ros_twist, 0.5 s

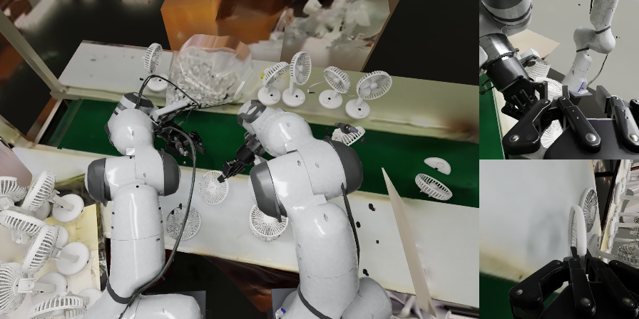R 463 52 70, -47 69 -55, -31 46 83, 11. L 507 132 202, -68 -73 5, -66 65 37, 45. Camera 26 -1 1052, 47 -1 -88, -3 -100 0

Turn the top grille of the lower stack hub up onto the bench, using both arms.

right_twist: {linear: {x: 0.000, y: 0.001, z: -0.001}, angular: {x: 0.00, y: 0.00, z: 0.00}}
right_gripper: {position: 0.000}
left_twist: {linear: {x: 0.000, y: 0.000, z: 0.000}, angular: {x: 0.00, y: 0.00, z: 0.00}}
left_gripper: {position: 0.045}
